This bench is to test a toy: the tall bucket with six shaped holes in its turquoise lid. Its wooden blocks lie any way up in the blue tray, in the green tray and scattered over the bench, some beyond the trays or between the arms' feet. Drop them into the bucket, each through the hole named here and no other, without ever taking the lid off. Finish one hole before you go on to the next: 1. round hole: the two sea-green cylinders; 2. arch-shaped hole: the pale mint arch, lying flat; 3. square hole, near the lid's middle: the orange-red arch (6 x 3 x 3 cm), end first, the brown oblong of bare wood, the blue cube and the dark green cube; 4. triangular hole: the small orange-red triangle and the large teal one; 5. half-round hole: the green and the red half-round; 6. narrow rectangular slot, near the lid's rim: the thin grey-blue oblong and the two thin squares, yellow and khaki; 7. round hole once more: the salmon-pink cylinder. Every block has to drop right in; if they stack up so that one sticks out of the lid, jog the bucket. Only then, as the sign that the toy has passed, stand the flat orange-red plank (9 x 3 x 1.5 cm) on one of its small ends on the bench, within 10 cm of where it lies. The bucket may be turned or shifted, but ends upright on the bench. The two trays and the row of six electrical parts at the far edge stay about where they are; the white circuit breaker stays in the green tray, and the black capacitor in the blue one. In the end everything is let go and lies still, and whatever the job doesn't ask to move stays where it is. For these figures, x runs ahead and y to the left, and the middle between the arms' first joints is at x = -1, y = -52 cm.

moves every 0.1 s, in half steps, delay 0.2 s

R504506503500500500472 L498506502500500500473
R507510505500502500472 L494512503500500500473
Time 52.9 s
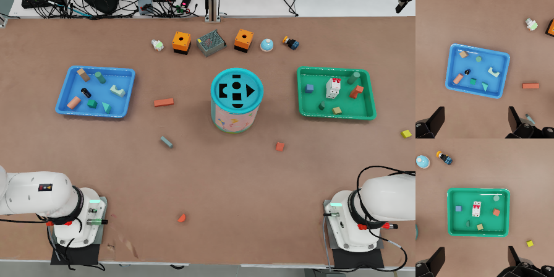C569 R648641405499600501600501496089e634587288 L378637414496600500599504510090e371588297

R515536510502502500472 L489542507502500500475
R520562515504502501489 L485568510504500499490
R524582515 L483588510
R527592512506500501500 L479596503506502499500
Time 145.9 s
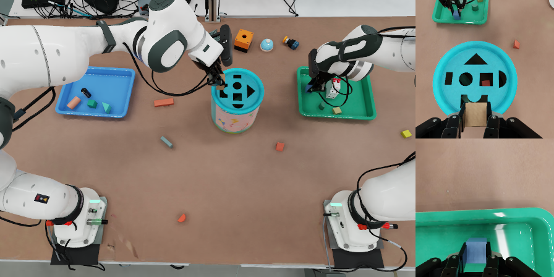C569 R612749410480598502511500599030e630602324 L510683377541591501499501400030e389594307

R500490502 L579522486497504495490
R500480502 L564526493
R500470502 L553528497499502496490
R500458498 L542526502
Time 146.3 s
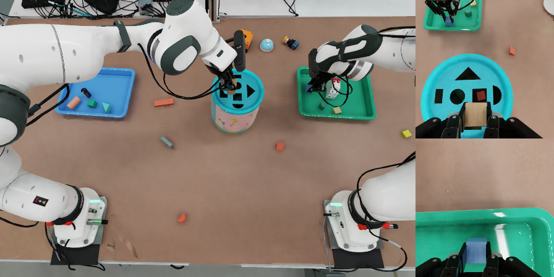C569 R612749410480598502511500599030e630602324 L520686374542591498495500400030e393597313

R501450496 L536522503
R501460494 L530514504
R503462492 L528510504
R505468491 L526506504
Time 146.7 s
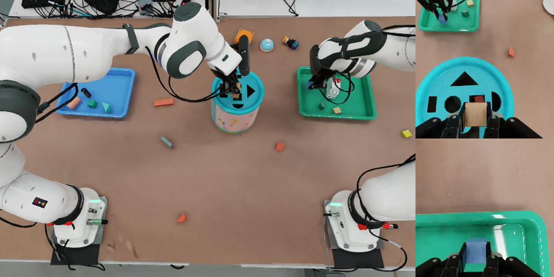C569 R612743411479598503510499599030e630600321 L523690373542591497494499400030e396600316

R505472491 L524506503
R507476491 L524506503
R507482491 L524504503
R507490491 L522506503
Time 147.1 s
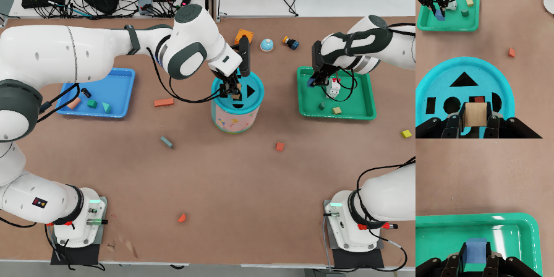C569 R611738411478598503510499599030e630598318 L523691373542591497494499400030e396600316

R507496491 L522508503
R507500493 L522510503
R507500493 L522512503
R507500495 L522514501
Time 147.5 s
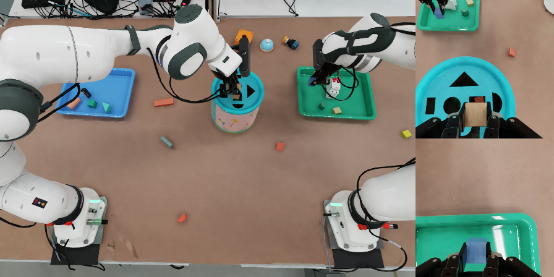C569 R611736411478598503510499599030e630597317 L523692373542591497494499400030e396600317

R506500497 L522514501
R506498499 L520514501
L520514501
L518510500
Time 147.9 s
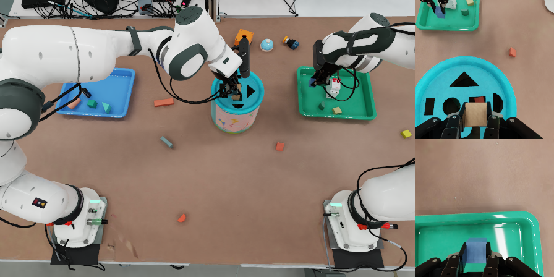C569 R612737410479598502511500599030e630597317 L524693374542591497494499400030e397601317

L518508500
L518506500
L518504500
L518504500
